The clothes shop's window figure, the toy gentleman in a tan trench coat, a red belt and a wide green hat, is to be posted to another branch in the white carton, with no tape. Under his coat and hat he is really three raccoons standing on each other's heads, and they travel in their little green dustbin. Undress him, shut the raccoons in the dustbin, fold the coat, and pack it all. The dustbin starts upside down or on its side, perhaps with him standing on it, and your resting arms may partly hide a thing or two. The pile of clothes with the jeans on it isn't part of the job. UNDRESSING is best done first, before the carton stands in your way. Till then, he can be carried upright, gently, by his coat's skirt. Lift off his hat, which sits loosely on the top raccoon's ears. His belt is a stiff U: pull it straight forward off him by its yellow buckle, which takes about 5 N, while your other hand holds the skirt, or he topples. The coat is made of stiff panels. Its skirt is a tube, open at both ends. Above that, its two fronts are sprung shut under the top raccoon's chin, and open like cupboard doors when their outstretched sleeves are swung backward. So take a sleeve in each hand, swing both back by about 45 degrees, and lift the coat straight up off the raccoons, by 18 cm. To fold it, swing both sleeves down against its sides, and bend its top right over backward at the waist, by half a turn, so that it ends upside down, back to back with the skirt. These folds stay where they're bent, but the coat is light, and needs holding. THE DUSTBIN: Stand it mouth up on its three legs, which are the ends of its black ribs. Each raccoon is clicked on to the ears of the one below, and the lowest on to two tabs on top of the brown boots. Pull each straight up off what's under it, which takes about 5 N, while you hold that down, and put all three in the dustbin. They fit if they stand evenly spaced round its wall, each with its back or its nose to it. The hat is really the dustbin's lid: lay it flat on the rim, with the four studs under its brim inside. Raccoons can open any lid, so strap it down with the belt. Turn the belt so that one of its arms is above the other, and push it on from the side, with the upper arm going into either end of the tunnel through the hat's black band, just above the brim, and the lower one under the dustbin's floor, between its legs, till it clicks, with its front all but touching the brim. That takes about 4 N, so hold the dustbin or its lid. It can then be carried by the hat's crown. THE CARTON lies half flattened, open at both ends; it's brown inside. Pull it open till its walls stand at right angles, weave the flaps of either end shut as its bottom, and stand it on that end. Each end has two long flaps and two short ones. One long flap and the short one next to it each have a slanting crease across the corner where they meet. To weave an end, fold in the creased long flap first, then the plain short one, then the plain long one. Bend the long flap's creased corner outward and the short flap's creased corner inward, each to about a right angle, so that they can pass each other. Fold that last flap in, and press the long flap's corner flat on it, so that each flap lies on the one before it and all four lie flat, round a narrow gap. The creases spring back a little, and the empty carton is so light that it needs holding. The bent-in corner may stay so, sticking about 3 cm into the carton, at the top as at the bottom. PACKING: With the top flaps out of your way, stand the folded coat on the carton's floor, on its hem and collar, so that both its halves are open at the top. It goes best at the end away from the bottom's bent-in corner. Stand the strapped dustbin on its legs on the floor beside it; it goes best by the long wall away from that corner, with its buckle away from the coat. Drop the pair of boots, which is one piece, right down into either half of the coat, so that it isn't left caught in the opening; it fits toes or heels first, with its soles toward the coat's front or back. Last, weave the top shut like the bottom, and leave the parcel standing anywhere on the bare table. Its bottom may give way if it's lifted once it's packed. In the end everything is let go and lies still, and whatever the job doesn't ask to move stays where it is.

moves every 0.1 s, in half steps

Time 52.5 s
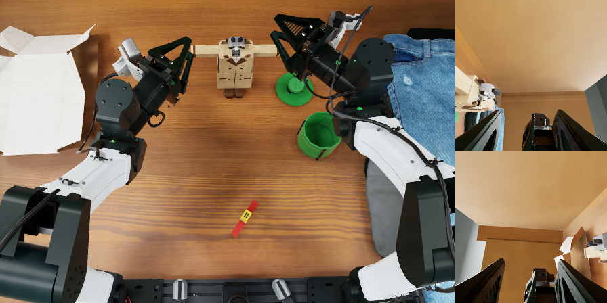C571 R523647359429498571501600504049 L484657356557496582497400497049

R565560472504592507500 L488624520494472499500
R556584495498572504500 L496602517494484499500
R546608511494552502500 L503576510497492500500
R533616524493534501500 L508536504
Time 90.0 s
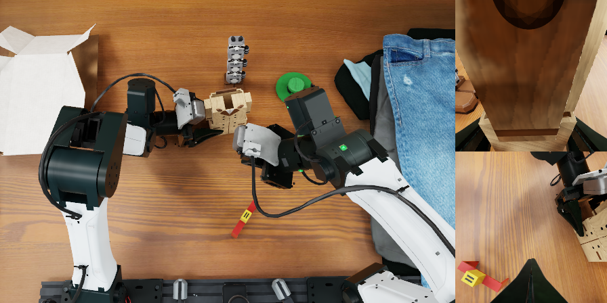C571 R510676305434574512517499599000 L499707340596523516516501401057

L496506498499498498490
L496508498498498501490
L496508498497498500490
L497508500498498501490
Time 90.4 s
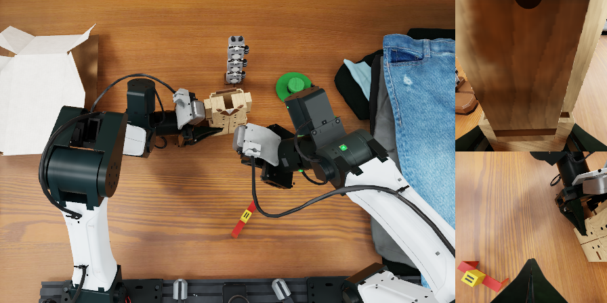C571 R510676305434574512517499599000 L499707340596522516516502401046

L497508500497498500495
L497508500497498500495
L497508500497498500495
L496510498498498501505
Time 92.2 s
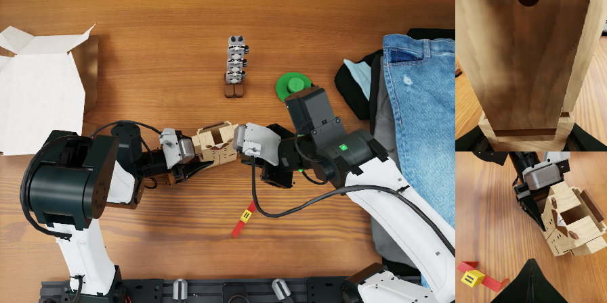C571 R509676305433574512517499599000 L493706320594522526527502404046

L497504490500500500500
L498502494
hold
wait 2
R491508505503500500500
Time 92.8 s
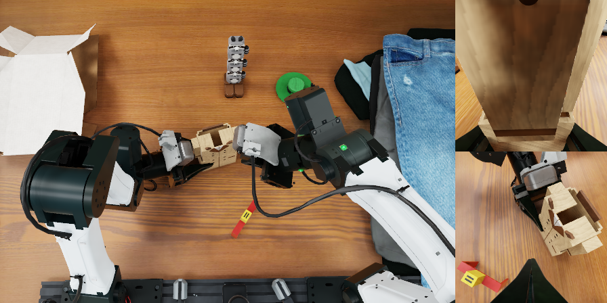C571 R509676305433573513517499599000 L493707319594522526527501404046

R481516511504500502500
R464544517501498502500
R451580513493496498500
R444584523491496495500
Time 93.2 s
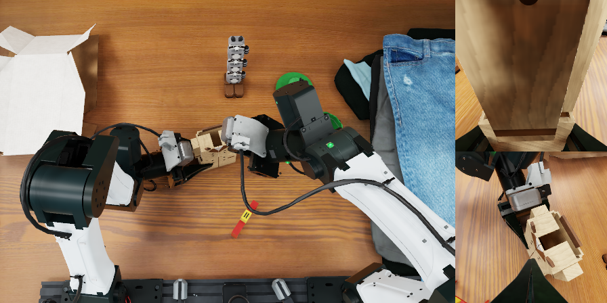C571 R502677311429569518516491598000 L493707319594522526527501404046

R446572532491498495500
R467536538492500496500
R482502547493498501500
R489486549
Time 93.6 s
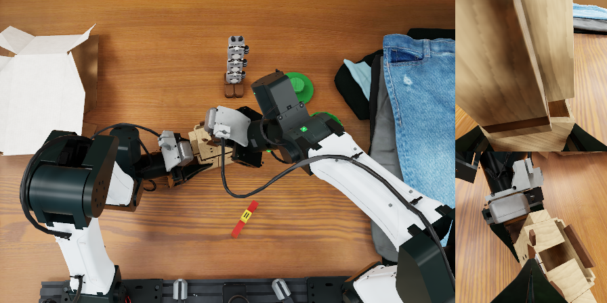C571 R496680318430570515515494599000 L493707319594522526527501404046

R490484547
R490490550
R490496553
R488510554
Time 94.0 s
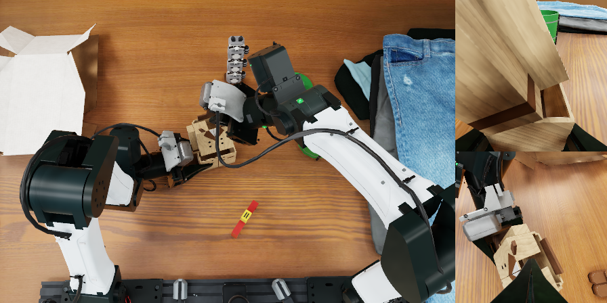C571 R494675326430569516516494599000 L493707319594522526527501404046

R488520554496496498500
R487534553496496498500
R487542553496496498500
R488550551496494498500
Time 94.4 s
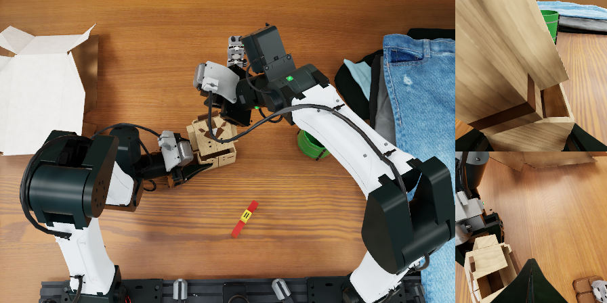C571 R491676337430569516517493598000 L493707319594522526527501404046

R487556553497494500500
R490564545
R491572536
R493578529496496501500
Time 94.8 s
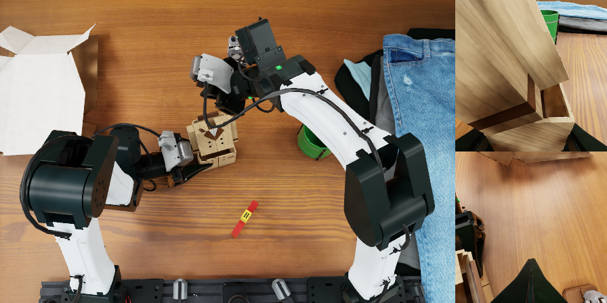C571 R489682344430569517516493598000 L493707319594522526527501404046

R493580526496496501500
R497580521494496499500
R498578520494496499500
R501572510493496498500
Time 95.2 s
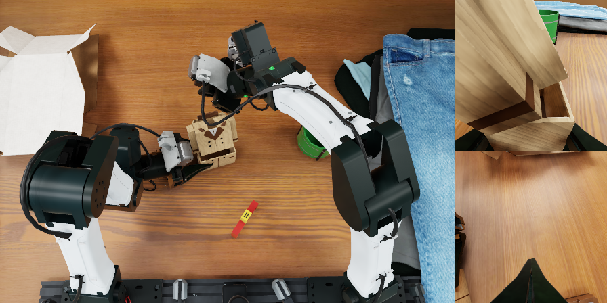C571 R487690349429568518516491598000 L493707319594522526527501404046

R503564503492496496500
R505544496491496495500
R505522496492494496500
R496476493497492490521
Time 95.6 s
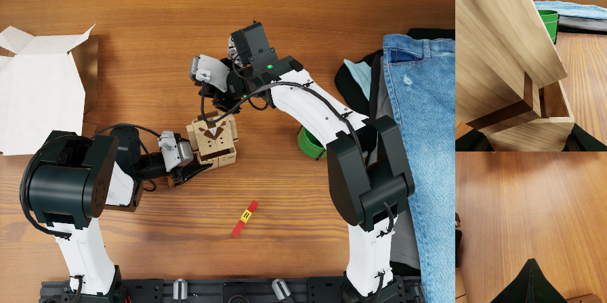C571 R488692349430570515516494599004 L493707319594522526527501404046

R488440486504488483521
R498436460512474464534
R508444431515462446522
R514488410517446433510
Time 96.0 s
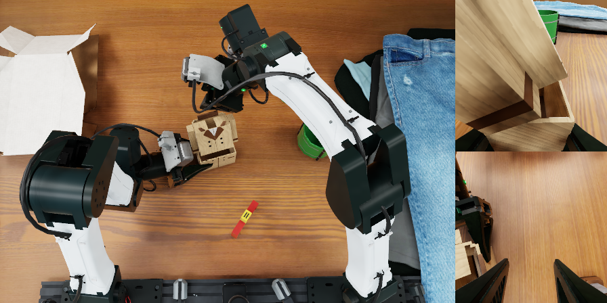C571 R489683340445584505504497600041 L493707319594522526527501404046

R518522409519434429500
R523546428517442439500
R523558447510452450500
R527562464500472463500
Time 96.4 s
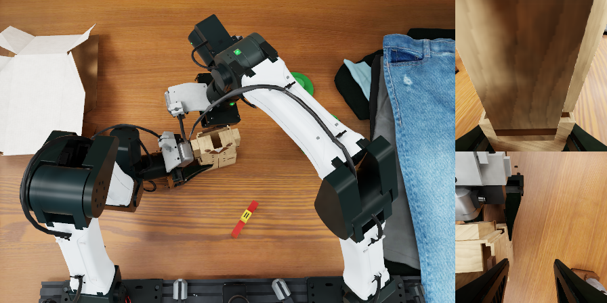C571 R490682331466594502479490597041 L493707318594522526526502403046

R530570462488486471500
R529568466485492476500 L498500507
R526568465482494479500 L498500507
R523566465483494480500 L498500507
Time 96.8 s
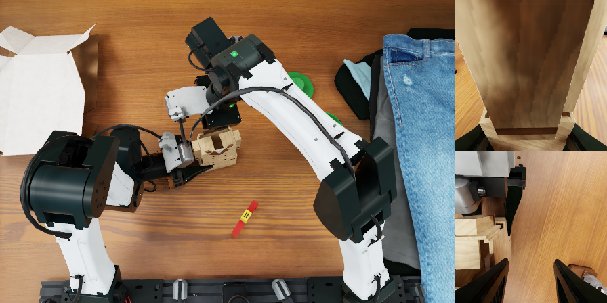C571 R491683331471595504475488596041 L493707318594522525525502403046

R522564464482494481500 L498500507
R522564464482494481500 L498500507
R522564464482494481500 L498500507
R520564462482494481500 L498500507
R520564462482494481500 L498500507
R520564462482494481500 L499500506
R520564462480494483500 L499500506
R520564462480494483500 L499500506
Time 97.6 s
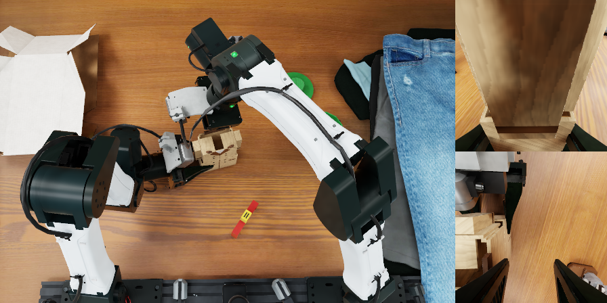C571 R492683331472596504475488596041 L493706318594522525525502403046

R516560463482494484500 L497500505
R516558463480494485500 L497500505
R515558464480494485500 L497500505
R515558464480494485500 L497500505
R515558464480494485500 L497500505
R515558464480496485500 L497500505
R515558464480496485500 L497500505
R515558464480496485500 L497500505
R515558464480496485500 L497500505
R515558464480496485500 L497500505
R515558464480496485500 L497500505
R500500500500500500500 L497500505
L497500505
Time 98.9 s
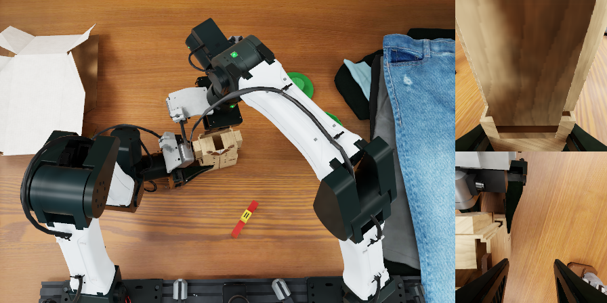C571 R492684331472596505474488596041 L493706318594521525525501403046

L497500505
R502502496 L498500504
R501502494 L498500504
R502530475486494496500 L498500504
R507556455475490492500 L498500504
R511556460477492488500 L498500504
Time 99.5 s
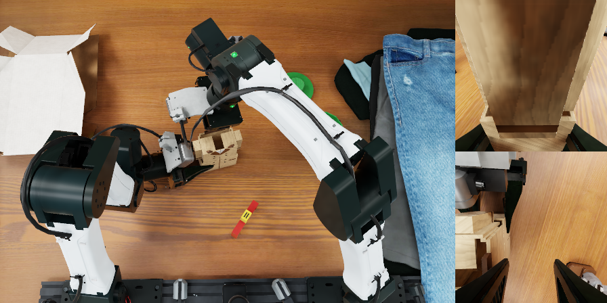C571 R492684331472596505473488596041 L493706318594522525525501403046

R515558464478496487500 L498500504
R515556464478498487500 L498500504
R515556464478498487500 L498500504
R515556464478498487500 L498500504
R515556464478498487500 L498500504
R515556464478498487500 L498500504
R515556464478498487500 L498500504
R515556464478498487500 L498500504
R515556464478498487500 L498500504
R515556464478498487500 L498500504
R515556464478498487500 L498500504
R515556464478498487500 L498500504
R515556464478498487500 L498500504
R515556464478498487500 L498500504
R500500500500500500500 L498500504
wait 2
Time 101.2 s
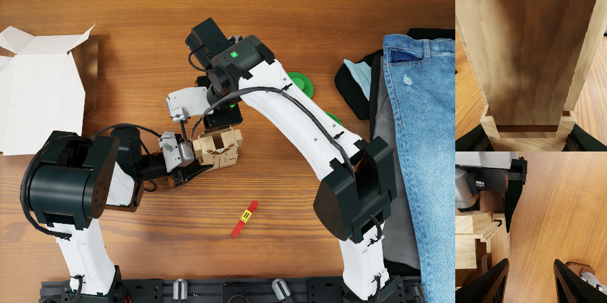C571 R492684331473596505473487595041 L493706318594522525525501403046

R501504494
R501504494
R501504494
R503530472483498496500
R506558451472494492500
R511558457475496489500
R515558462478498487500
R515558462478498487500
R515558462478498487500
R515558462478498487500
R515558462478498487500
R515558462478498487500
R515558462478498487500
R515558462478498487500
R515558462478498487500
R515558462478498487500
R515558462478498487500
R515558462478498487500
R515558462478498487500
R515558462478498487500
R500500500500500500500
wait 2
R502504496
